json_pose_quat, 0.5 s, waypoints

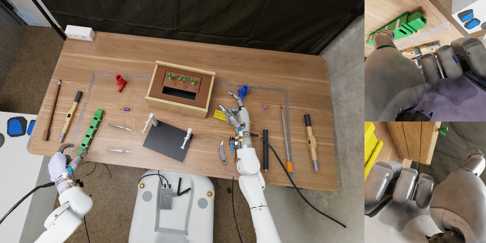R 646 -195 127, 48 87 5, -78 41 48, 95, tips -76 -106 229, -77 -220 229, -30 -142 132, -9 -145 128, 10 -152 121. L 399 415 57, 49 -9 -87, 21 98 2, 48, tips -59 145 217, -60 205 218, -24 158 120, -4 160 116, 15 166 107. Camera 337 -46 882, 26 2 -96, 8 -100 0
{"right": {"position": [0.646, -0.195, 0.127], "rotation": [0.513, -0.192, 0.663, 0.510], "gripper": 0.095, "thumb": [-0.076, -0.106, 0.229], "index": [-0.077, -0.220, 0.229], "middle": [-0.030, -0.142, 0.132], "ring": [-0.009, -0.145, 0.128], "little": [0.010, -0.152, 0.121]}, "left": {"position": [0.399, 0.415, 0.057], "rotation": [0.256, 0.104, 0.961, -0.020], "gripper": 0.048, "thumb": [-0.059, 0.145, 0.217], "index": [-0.060, 0.205, 0.218], "middle": [-0.024, 0.158, 0.120], "ring": [-0.004, 0.160, 0.116], "little": [0.015, 0.166, 0.107]}}

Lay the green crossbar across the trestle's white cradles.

{"left": {"position": [0.417, 0.413, 0.021], "rotation": [0.256, 0.104, 0.961, -0.021], "gripper": 0.047}}
